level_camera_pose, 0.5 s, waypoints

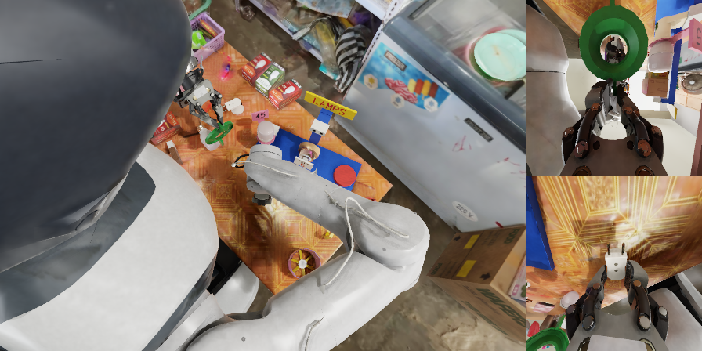R 4 870 193, 0 100 -1, -8 -1 -100, 33. L -116 698 348, 46 61 -64, 78 6 62, 6. Camera 925, 1 96 28, 100 -1 0
R501718298500600499492499400033 L471674337546561436578506562006

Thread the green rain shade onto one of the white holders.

R501719298500600499492500400000 L472672333550555433576508564000
